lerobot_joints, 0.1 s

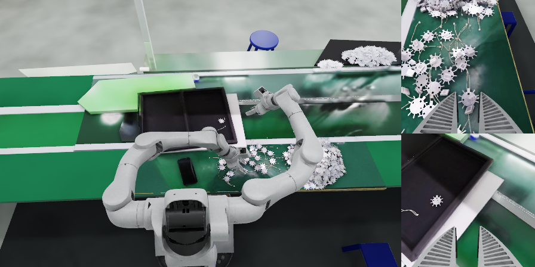R joints 4 -67 -67 -81 37 -55 55, 646 -365 155, 38 32 -87, 65 -76 0, 38. L joints -1 1 88 -92 -66 61 -7, 333 -302 39, -4 -51 -86, -100 6 1, 38. Camera -185 -37 1273, 52 -2 -85, -4 -100 0
{"right_j1.pos": 3.8, "right_j2.pos": -66.6, "right_j3.pos": -67.2, "right_j4.pos": -80.6, "right_j5.pos": 36.6, "right_j6.pos": -54.5, "right_j7.pos": 55.1, "right_grip.pos": 32, "left_j1.pos": -1.1, "left_j2.pos": 1.3, "left_j3.pos": 87.9, "left_j4.pos": -92.1, "left_j5.pos": -65.7, "left_j6.pos": 61.3, "left_j7.pos": -6.8, "left_grip.pos": 32}

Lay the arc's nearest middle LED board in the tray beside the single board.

{"right_j1.pos": 3.8, "right_j2.pos": -66.6, "right_j3.pos": -67.2, "right_j4.pos": -80.6, "right_j5.pos": 36.6, "right_j6.pos": -54.5, "right_j7.pos": 55.1, "right_grip.pos": 33, "left_j1.pos": -0.9, "left_j2.pos": 0.9, "left_j3.pos": 87.8, "left_j4.pos": -92.0, "left_j5.pos": -66.7, "left_j6.pos": 61.6, "left_j7.pos": -5.1, "left_grip.pos": 33}
